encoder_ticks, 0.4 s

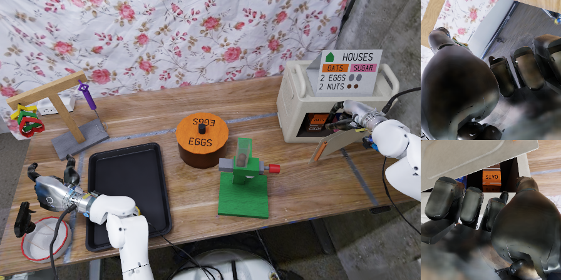R joints -71 -63 12 -132 -11 -54 24, 556 -378 223, 39 38 -84, -77 64 -7, 24, tips 2 -154 238, 3 -186 239, 9 -149 145, 31 -153 139, 49 -153 126. L joints 61 -4 -8 -109 31 37 44, 551 492 198, 94 20 -27, -21 98 0, 81, tips -42 127 229, -44 223 226, -17 158 128, 3 162 122, 21 171 111. Camera 48 100 885, 60 -10 -80, -16 -99 0
1243,1333,2179,551,1918,1437,2318,24,2,-154,238,3,-186,239,9,-149,145,31,-153,139,49,-153,126,2738,2002,1960,803,2397,2465,2550,81,-42,127,229,-44,223,226,-17,158,128,3,162,122,21,171,111

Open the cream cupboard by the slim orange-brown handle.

1528,1167,1889,634,1903,1485,2476,26,2,-155,238,3,-186,239,9,-149,145,31,-153,139,49,-153,126,2738,2002,1960,803,2397,2465,2550,83,-42,127,229,-44,222,226,-17,158,128,3,162,122,21,171,111
